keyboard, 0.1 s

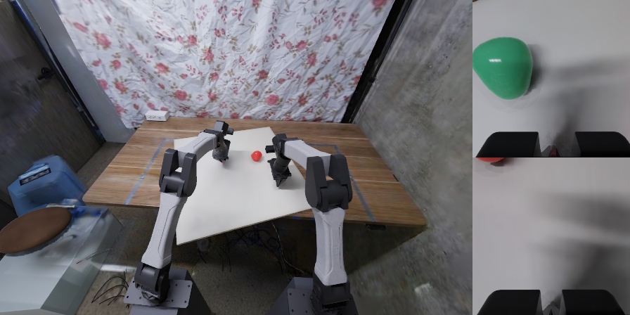R 192 686 542, -4 97 24, 99 1 14, 0. L -69 678 688, 13 83 54, 97 -1 -23, 5. Camera 712, 0 69 73, 100 0 0

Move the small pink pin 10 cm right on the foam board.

L> x5
